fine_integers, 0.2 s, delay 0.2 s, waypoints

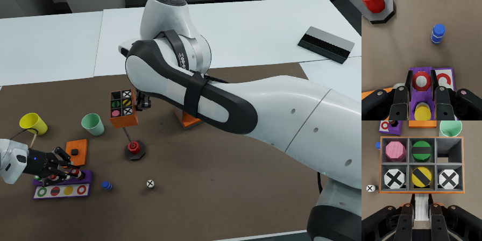R 535 93 272, -5 35 -94, 100 8 -2, 19. L 397 357 96, -5 -58 -82, -100 9 -1, 27. Camera 145 -5 810, 51 -5 -86, -10 -99 0
53549,9265,27242,-19320,-20909,-3289,1917,39668,35655,9575,17702,-19501,5716,2671

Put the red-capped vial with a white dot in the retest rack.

53526,9294,27327,-19355,-20880,-3317,0,39931,35711,9600,17688,-19509,5683,4
